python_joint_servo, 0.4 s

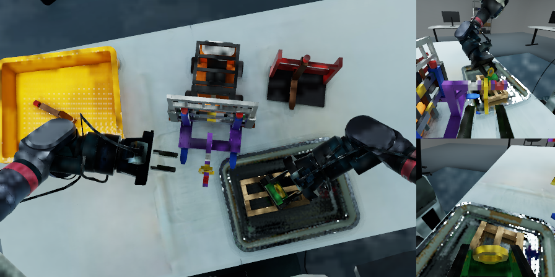R joints -33 -60 47 -81 48 -70 -33, 190 -169 95, -32 85 -42, 94 35 0, 47. L joints -77 63 -92 -75 1 -70 43, 295 85 210, -30 -94 -18, -95 30 0, 22. Camera 172 24 992, 20 -4 -98, -19 -98 0
right.servo_j([-0.569, -1.052, 0.814, -1.409, 0.835, -1.218, -0.580])
right.gripper.move(0.047)
left.servo_j([-1.340, 1.105, -1.613, -1.308, 0.015, -1.220, 0.751])
left.gripper.move(0.022)

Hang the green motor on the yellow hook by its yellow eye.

right.servo_j([-0.568, -1.055, 0.811, -1.416, 0.839, -1.215, -0.573])
right.gripper.move(0.004)
